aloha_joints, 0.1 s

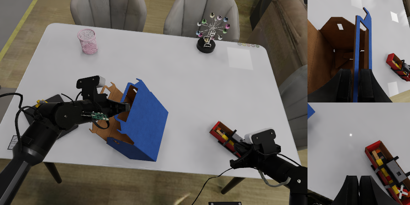R joints -25 49 -41 35 53 -54, 229 -277 202, 63 24 -74, 36 -93 1, 0. L joints -18 78 -69 -28 48 -8, 313 113 263, 54 -53 -66, -19 -84 52, 7. Camera 6 47 814, 51 -6 -86, 3 -100 9
[-0.322, 1.358, -1.199, -0.491, 0.833, -0.135, 0.08, -0.440, 0.862, -0.710, 0.618, 0.932, -0.937, 0.00]

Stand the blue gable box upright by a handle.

[-0.556, 1.386, -1.304, -0.084, 0.716, -0.553, 0.08, -0.440, 0.862, -0.710, 0.618, 0.932, -0.937, 0.00]
